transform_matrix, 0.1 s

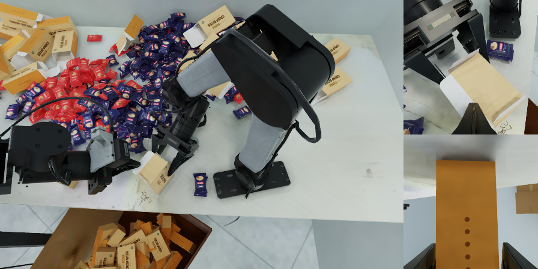R 66 -176 71, -61 62 -49, -72 -70 0, 52. L 57 -120 135, 8 -77 -63, -100 -9 -1, 0. Camera -121 -246 599, 43 -7 -90, -18 -98 -1
right matrix: 0.341 -0.716 -0.609 0.066 -0.354 -0.698 0.623 -0.176 -0.871 0.003 -0.491 0.071; gripper: 0.052
left matrix: 0.051 -0.996 0.079 0.057 -0.626 -0.094 -0.774 -0.120 0.778 -0.010 -0.628 0.135; gripper: 0.000

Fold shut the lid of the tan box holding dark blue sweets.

right matrix: 0.341 -0.717 -0.608 0.066 -0.354 -0.697 0.624 -0.175 -0.871 0.002 -0.491 0.071; gripper: 0.068
left matrix: 0.144 -0.954 0.262 0.041 -0.569 -0.296 -0.767 -0.103 0.810 -0.039 -0.586 0.160
